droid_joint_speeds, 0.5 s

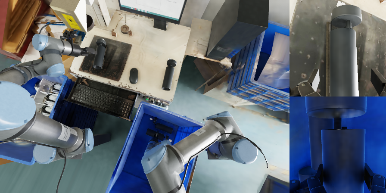R joints 25 -160 -121 -14 75 -130, 50 -104 -351, 40 -25 -88, -83 32 -46, 61. L joints -75 -106 -120 -30 60 11, 593 358 95, 34 -43 -84, -10 -90 42, 80. Camera 102 1 868, 24 0 -97, 0 -100 0

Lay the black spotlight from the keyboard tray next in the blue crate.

[0.00, -0.08, 0.04, 0.04, -0.01, -0.01, 0.76, 0.00, 0.00, 0.00, 0.00, 0.00, 0.00, 0.08]
